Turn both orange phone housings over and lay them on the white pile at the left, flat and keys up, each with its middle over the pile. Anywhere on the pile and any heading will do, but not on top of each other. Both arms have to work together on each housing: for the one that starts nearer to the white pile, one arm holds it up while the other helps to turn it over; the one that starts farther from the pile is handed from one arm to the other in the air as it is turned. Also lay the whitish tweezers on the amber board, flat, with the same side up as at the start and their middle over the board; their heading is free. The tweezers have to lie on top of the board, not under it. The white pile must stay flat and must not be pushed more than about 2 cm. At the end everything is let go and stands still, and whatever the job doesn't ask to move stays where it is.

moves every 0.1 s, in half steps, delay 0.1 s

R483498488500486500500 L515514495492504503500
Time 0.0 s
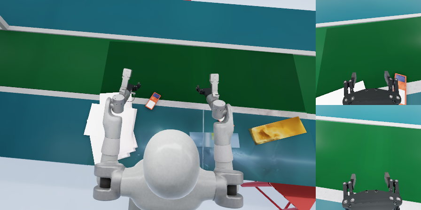C567 R579786399494558581600499508071e591775271 L471786406519559579597498478070e445776283

R468494475502472502500 L529526493481508508500
R467494467502464500500 L541534492475512512500
R468498463500462498500 L547536493473512513500
R468498463500462498500 L539540492470512517500
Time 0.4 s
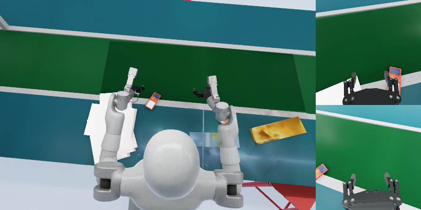C567 R572784394476557579596501529071e600773268 L478792404521570568596498472070e442772290

R466496462502462498500 L539546490468514519500e429416591
R466496462502462498500 L537550490466514521500e456412596
R464498462500462500500e561456496 L535546491468514523500e485414593
R465496464500462500500e554456503 L534536497472512519500
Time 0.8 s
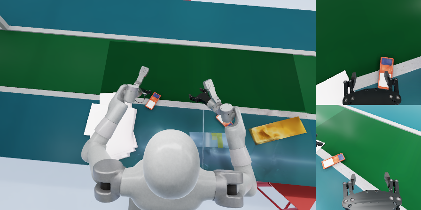C567 R563783386454556569583501555071e613766265 L488802401519585548593500463070e432759306

R467494467502462498500 L536534498472512515500
R465494466502462500500 L539532496475512514500
R467494469502464500500 L530526499478510514500
R484496482502480498500 L518514500489506509500
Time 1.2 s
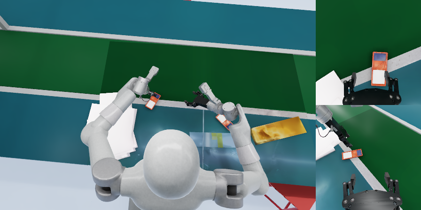C567 R554781378435554553564501577071e620759267 L496810399514595528589501455070e437745320

R487496487502484498500 L512510501491504507500
R478496480502478500500 L517518496487504505500e529460529
R482496484500480500500 L518512500489506505500
R487496489500484500500 L510508503493504507500
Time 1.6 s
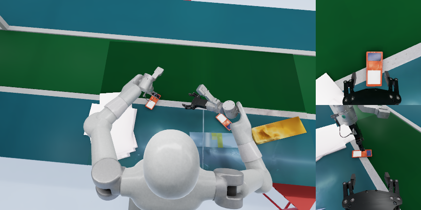C567 R549781374428554543552501585071e623756269 L500813398511598519587500452070e443738326

R489496491502488500500 L510510499493504505500
R491498493502490498500 L510508499494504503500
R491500491500490498500 L504506500496502504500
R493498493500490500500 L506506501496502504500
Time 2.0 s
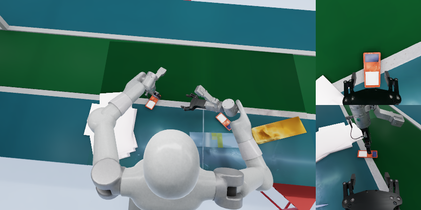C567 R546780371424553537544500590071e623755271 L502815398508599514586500449070e449733330

R493498493502490500500 L508508499494502503500e529470513
R492498495502492500500 L506504501496502504500e527470513
R496500498 L499498506
hold
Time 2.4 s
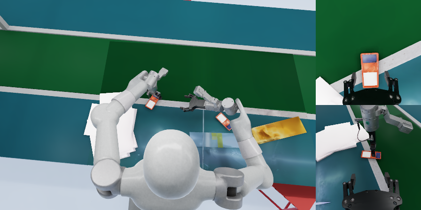C567 R545780370422553532538500592071e623754273 L504817397506599510585500448070e453729332

hold
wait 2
L502518500
L504536498
L503546494
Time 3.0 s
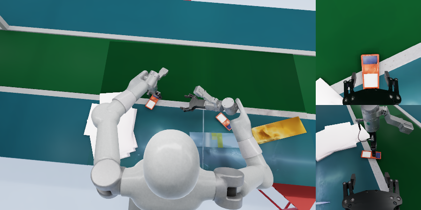C567 R545780370422553532538500592071e623754273 L504819398506599511586500448070e454729332

L500542496e524502500
L500536498e522498502
L496526502
L498518500
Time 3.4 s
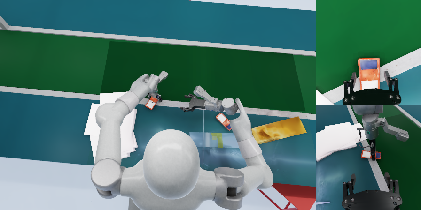C567 R545780370422553532538500592071e623754273 L505826397506599511586500448070e458730332

L498516498
L500508498
L500504498
R491498491491502511500 L500502498498500500467
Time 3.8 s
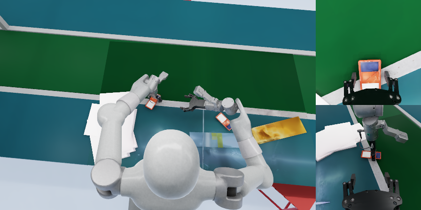C567 R545780370422553532538500592071e623755273 L504828398506599511586500448070e459731331

R482498482484504522500 L498502498498500500467
R478502478479506528500 L498480496499500494478
R478506476479506530500 L499458494499500488486e453466507
R478506476479506528500 L497438494498498476486e425456505
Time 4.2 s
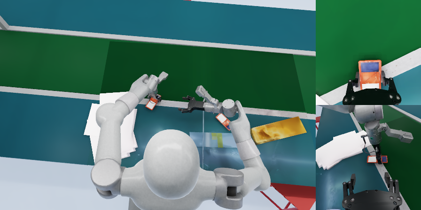C567 R541779367415543529539516591071e621757271 L505826396510599509586496448052e456730331

R478504476479506528500 L493432491497498468486
R478502478479506528500 L494432483494496461490
R478504478477506528500 L498432478494496461490
R478504478477506530500 L499434472496496461490
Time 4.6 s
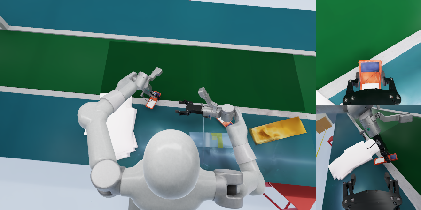C567 R536778362408529527537537585071e617762266 L505813393533594507583474450052e439723330

R478504478479506530500 L499436468496496461490
R478506478479506528500 L498438464496496461490e425484464
R478504478479506528500 L498442460494498461490e432486461
R478504478479508528500 L494446457494498463490
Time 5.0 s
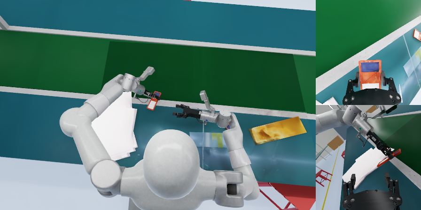C567 R532778358405513527530556577071e611767261 L506800386558581505573450454052e423721323

R478504478477508528500 L496448455496496461490
R476504476477506530500 L499450452494496461490
R478502478479506530500 L497452449494496461490
R478504478479506528500 L499452450494496461490
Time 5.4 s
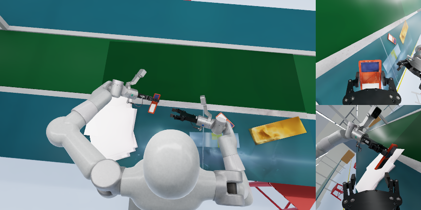C567 R527778353405497531520572567071e605772254 L506789377579562504557430457052e411721314

R478504478479506528500 L499454446494498461490
R478504478477506530500 L503458448496498463490
R480504478479504528500 L503466454495496469490
R487504485486504517500 L501480470496498481490
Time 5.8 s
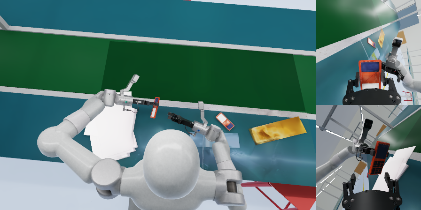C567 R523778349408482536506583555071e598775248 L506779366592539504537416461052e403723305

R487504487486504517500 L502482476498500484490
R487500485486504521500 L505478474498500482490
R485504484486502519500 L502484476498498484490
R487502487486502515500 L504486480497498488490
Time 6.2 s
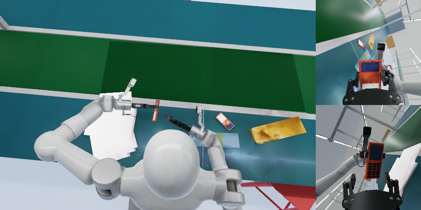C567 R520778347412474540496588547071e593776243 L507775361596527504526411463052e401724301

R489500489488502515500 L506488482497500490490
R491502489491504513500 L505488486499500490490
R491502489491502511500 L503490488499500490490e497512490
R491502489491502511500 L503492488
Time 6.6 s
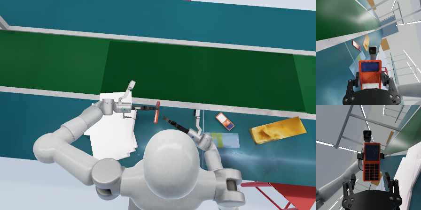C567 R518778345416469544488591541071e588777240 L508773358598520504520409464052e400724299

R491500491491502513500 L505494486
R493502491491502511500 L505494488
R496504496495502506500 L502494496
hold
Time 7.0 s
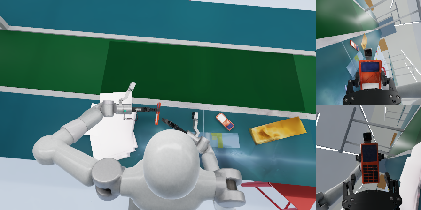C567 R516778343419465547481591536071e585777237 L509772356598518504518408464052e399725298

hold
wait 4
R483496504
R467492509
R462486514
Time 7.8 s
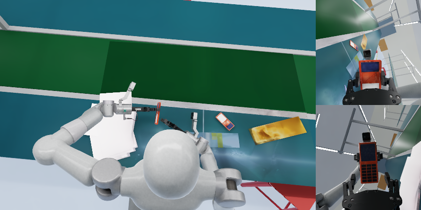C567 R514778343419465547481592535071e584777237 L509772356598518504518408464052e399725298

R468484517
R474484516
R478486514
R485490511
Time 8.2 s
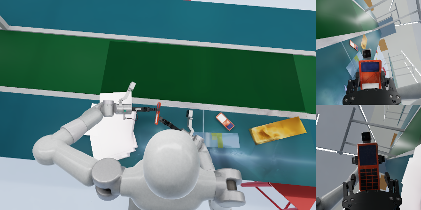C567 R508776346419465547481592535071e580778239 L509772356598518504518408464052e399725298

R489494507e509500509
R494498503e513500507
hold
R502500502500500498466
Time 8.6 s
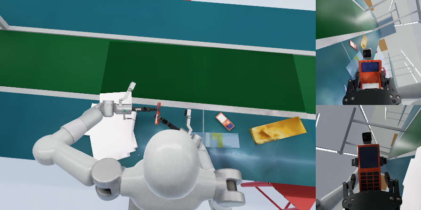C567 R506775347419465547481591536071e581778241 L509772356598518504518408464052e399725298

R502500502500500498466
R502498502500500498477
R502500500500500500486
R502502500500500500486
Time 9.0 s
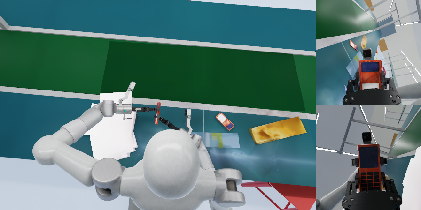C567 R506774347419465547481592536053e581778241 L509772356598518504518408464052e399725298

R502502500500500500486
R502502500499500492490 L500500498499500492490
R502502500498500484490 L500500498499500486490
R504504500499500474490 L500504498498500476490
R504506500497502468490 L500504498497500470490
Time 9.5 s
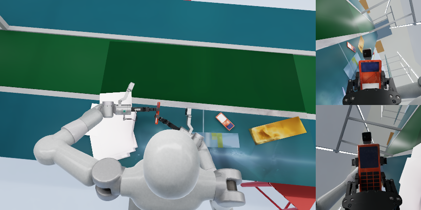C567 R506774347416472547488593535053e582778240 L508771356599510504511407465052e400727298

R506506499498502464490 L500506498495500465490
R506506499498500462490 L500506498498500464490
R506506499498500462490 L500508498498500464519
R506506501498500462490 L500508498496502463519
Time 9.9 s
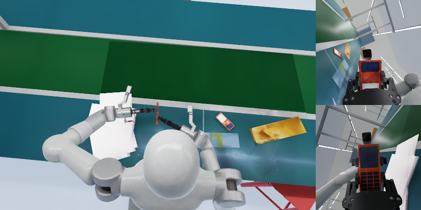C567 R506775347412495547513593533053e585777238 L508771356599484505487407466054e405735301

R520506486498502478490 L476514500496500480514
R529498473 L451520503e500522482
R512518459505490492490 L445520507509496509500e484504474
R492528455512482483490 L451516509519494514500
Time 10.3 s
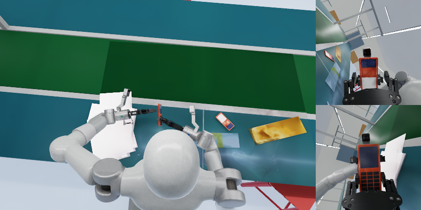C567 R510777344412508547526590534053e589776236 L502774356596473504476409467069e408741301

R476532459514478477490 L459508512526492521500
R467528467515476475490 L462506514528490523500
R462524474517476476490 L466502517530490523500
R460524476519476476490 L468504517530492525500
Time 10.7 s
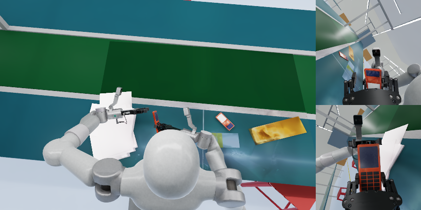C567 R506783336408519535534581547053e596774239 L494776358599487506491414450069e403737297

R458526478517476476490 L468500521530492525500
R458524482517476476490 L468500523530492523500
R457522484517476476490 L471498525530492523500e482482478
R457522486517474476490 L475498530530490525500e484484478
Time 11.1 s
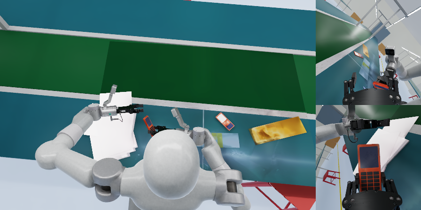C567 R497789332408533522539568562053e600774249 L487778362599503511509427433069e399731294

R457524488517474476490e509496573 L477496530530490523500
R457522490518476478490e503494575 L477496530528492523500
R457524492519476476490 L480492534530492523500
R455522491517476476490 L482490536530492523500
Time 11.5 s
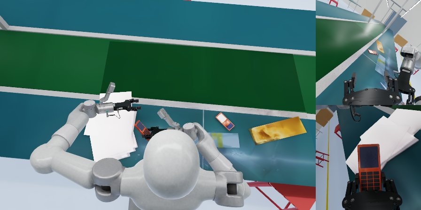C567 R489796329412547511538553576053e600773263 L482778368597518519526445420069e396728290

R450518495518476478490 L486490535530492523500
R450518495519476476490 L488488537530490523500
R450518495517474476490e471482588 L490486535530492523500
R450518499518474478490e467476589 L490486535530492525500
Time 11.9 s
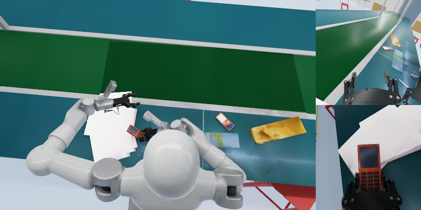C567 R480802327421562503532537587053e595772277 L479777375591529530539469413069e394724288

R453520503519476476490 L492486535528492523500
R452518499519476476490 L497486534526494519500
R448516499518474478490 L499488526520494516500
R448518501517474476490e441454583 L500490520517496512500
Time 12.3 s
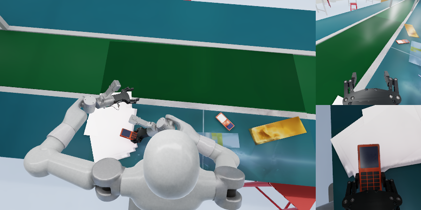C567 R471807327433575499522521595053e587767293 L477775382583537541547493412069e393722287

R449518503517476476490e433446582 L499492510509498507500
R453516507519476476490 L500496504
R469508505514484485490
R471506505511486489490
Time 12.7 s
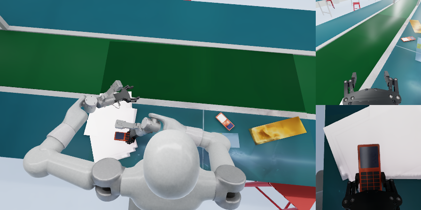C567 R463812327447585498509508599053e574758307 L477775384581538544548499412069e393722287

R474512503509486487490
R472508501509486487490
R478506502507492493490e465464525
R482506502504496496490e476470520
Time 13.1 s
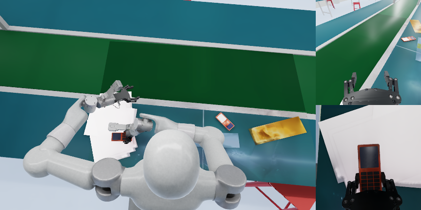C567 R458814328454589499501502600053e567753312 L477775384581538545548500412069e393722287

R485504507504496496490
R484504500
R484504498
R486506499
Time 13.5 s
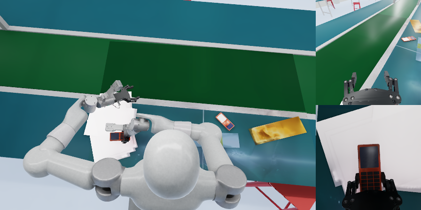C567 R456815329456590500499500600053e563749314 L477775384581538545548500413069e393721287

R488504499
R492502495e491486507
R496500496e495486508
hold
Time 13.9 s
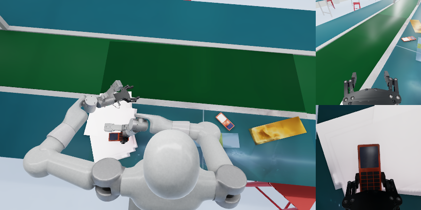C567 R454816329456590499499501600053e561748315 L477775384581538545548500413069e393721287

hold
R496500498
R496500496
hold
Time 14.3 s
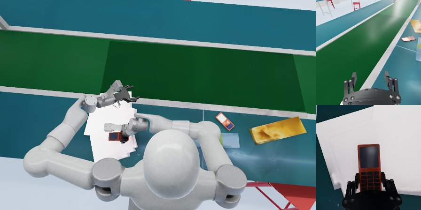C567 R454816330456590500499500600053e561747315 L477775384581538545548500413069e393721287

hold
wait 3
R500514500
R500528500
R502536500
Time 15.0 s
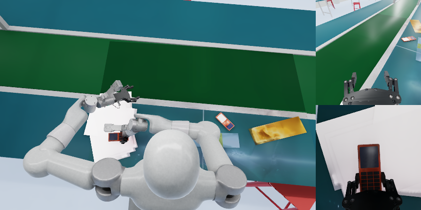C567 R453818329456590499499500600053e561747315 L477775384581538545548500413069e393721287

R502534500
R502528500
R502524498e494496501
R500516498e496494504
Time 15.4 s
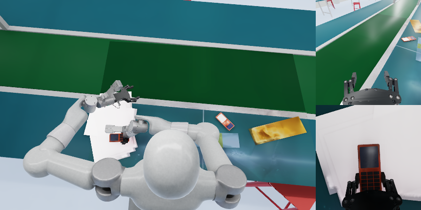C567 R454824329456590499499500600053e560749314 L477775384581538545548500413069e393721287

R502510504
R500504504
hold
R502500500500500498518
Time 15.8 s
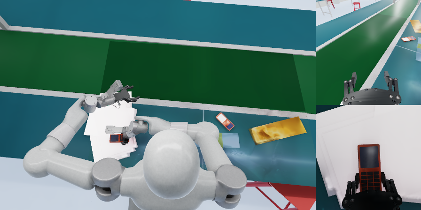C567 R454826329456590499499500600053e559748314 L477775384581538545548500413069e393721287

R502500500500500498518
R500500502500500500515
hold
hold
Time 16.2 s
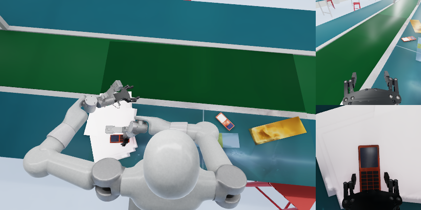C567 R454826329456590499499500600069e559748314 L477775384581538545548500413069e393721287

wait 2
R508480501
R512458501
R527448507
R543448510500502500500
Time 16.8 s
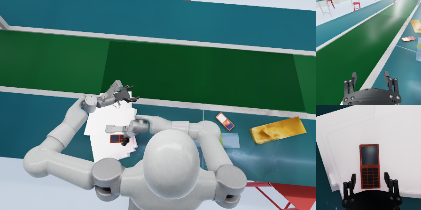C567 R455820329456590499498500600070e562747315 L477775384581538545548500413069e393721287

R559458514500508496500
R563464514498512496500
R565472511496512496500e556484508
R567478511496512496500e558480508
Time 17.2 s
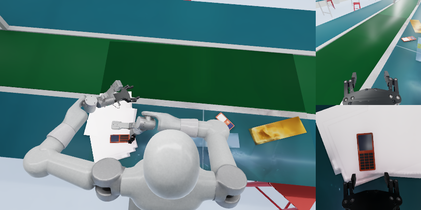C567 R467812330458591500504502600070e572745317 L477775384581538545548500413069e393721287

R573482517501512494500
R573484515499512494500
R571488509496512496500e556480500
R571488511498512496500e558466504
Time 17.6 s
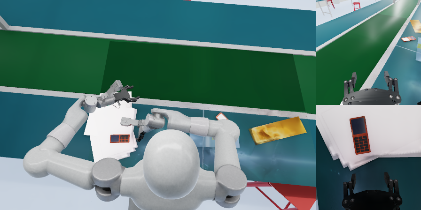C567 R481808332462593502512503599070e584743317 L477775384581538545548500413069e393721287

R575490518501512494500
R575492516499512494500
R573494511497512494500e553468493
R575494516499512494500e553464493
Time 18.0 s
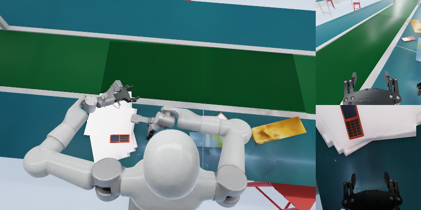C567 R495807334466594503520505598070e595738316 L477775384581538545548500413069e393721287

R575494518501512494500
R573496515499512494500
R573498511497512494500e550464485
R573496511499512494500e550456487
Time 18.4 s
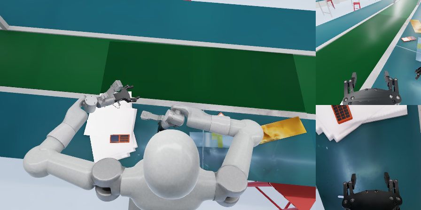C567 R509806336470595504528505596070e605733313 L477775384581538545548500413069e393721287

R577496518501512494500
R575498516498512496500
R573500511499512494500
R573500511499512494500e538456480
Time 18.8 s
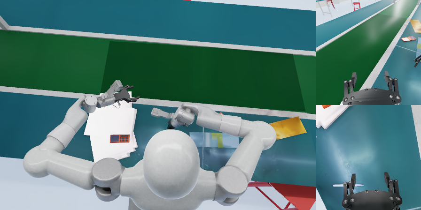C567 R524806339474597505536505593070e614726309 L477775384581538545548500413069e393721287

R573502509496512496500e536448482
R577498518499512494500
R575500516499514494500
R573502511499514494500
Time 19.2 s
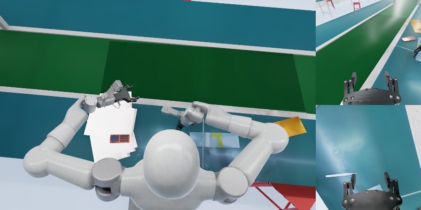C567 R539806341479598505544506590070e621718305 L477775384581538545548500413069e393721287

R573504509499512494500e526460477
R573504509499512494500e522454480
R575498516499512494500
R573500515499512494500
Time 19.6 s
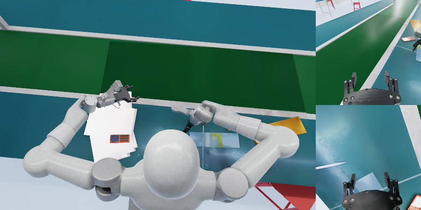C567 R553807342483598504551505586070e627712300 L477775384581538545548500413069e393721287

R573504515499512494500
R573506511498512496500
R573506511498514496500e514472479
R573506511497514494500e510470483
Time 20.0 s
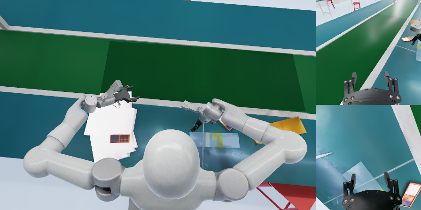C567 R568809344487599504558504581070e631709295 L477775384581538545548500413069e393721287

R573502515499512494500
R573504515499512494500
R573508509499512494500
R571508511499512494500
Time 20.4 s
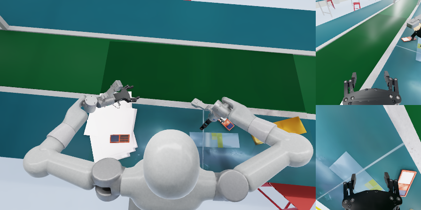C567 R582810347492600503565503576070e633706291 L477774384581538545548500413069e393721287

R571510509498514496500
R571510511498514496500e503484492
R571510509497512494500e500486496
R571506515499510494500
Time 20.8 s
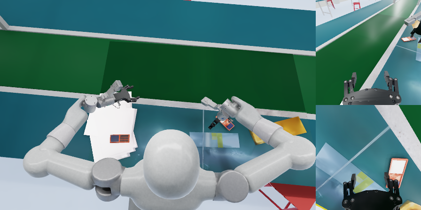C567 R597812348496600501572502570070e634704289 L477774384581538545548500413069e393721287

R565508513498512496500
R559510508498512496500
R536506506500506496500
R530508503
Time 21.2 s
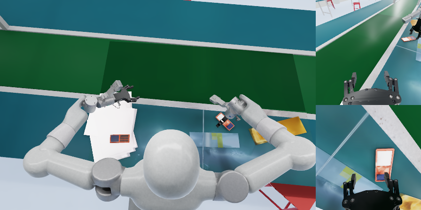C567 R609814350499600501576500565070e634704288 L477774384581538545548500413069e393721287

R532508503498502500500
R532508503
R523506506
R518504504
